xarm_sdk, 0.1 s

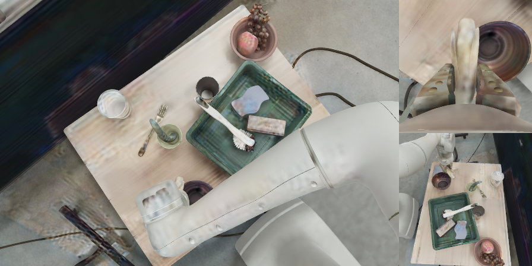R 481 181 147, -5 7 -100, -74 -67 -1, 26. Camera 535 35 888, 8 -5 -100, -63 -78 -1
arm.set_servo_cartesian([481.2, 180.7, 147.4, -179.3, 4.8, -47.6])
arm.set_gripper_position(151)

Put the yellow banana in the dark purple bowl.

arm.set_servo_cartesian([467.2, 175.2, 149.2, -179.1, 6.8, -48.6])
arm.set_gripper_position(0)
